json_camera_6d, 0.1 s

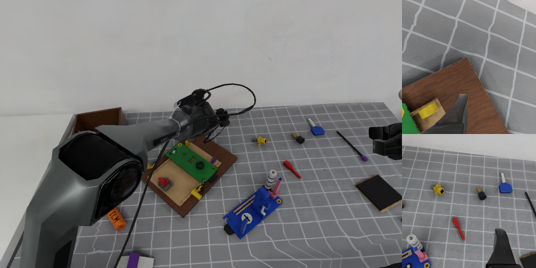R 324 -4 388, -1 -16 99, 99 -14 -1, 37. L 18 -22 709, 8 8 99, 91 -41 -5, 81. Camera 597, -3 -66 -75
{"right": {"position": [0.324, -0.004, 0.388], "rotation": [-0.144, -0.977, -0.160, 0.990, -0.144, -0.010], "gripper": 0.037}, "left": {"position": [0.018, -0.022, 0.709], "rotation": [-0.406, -0.908, 0.105, 0.910, -0.412, -0.045], "gripper": 0.081}}

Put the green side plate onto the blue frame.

{"right": {"position": [0.324, -0.004, 0.388], "rotation": [-0.143, -0.977, -0.160, 0.990, -0.144, -0.009], "gripper": 0.036}, "left": {"position": [0.006, 0.008, 0.693], "rotation": [-0.527, -0.832, 0.173, 0.850, -0.511, 0.127], "gripper": 0.081}}
